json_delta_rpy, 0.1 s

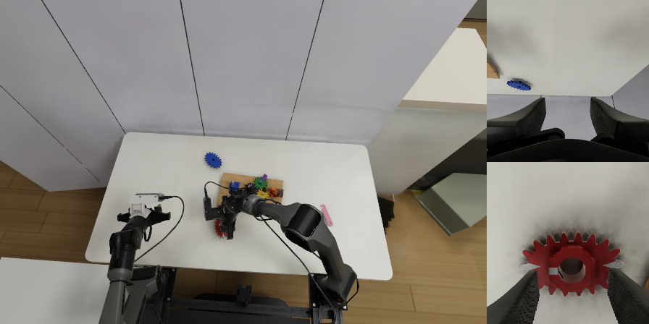R 217 81 42, -5 25 -97, 98 18 0, 53. L 220 325 186, 68 5 -73, -6 100 1, 53. Camera -95 6 1091, 49 0 -87, 3 -100 1

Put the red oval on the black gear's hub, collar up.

{"right": {"position": {"x": 0.0, "y": 0.4, "z": -2.6}, "grip": 0.54}}
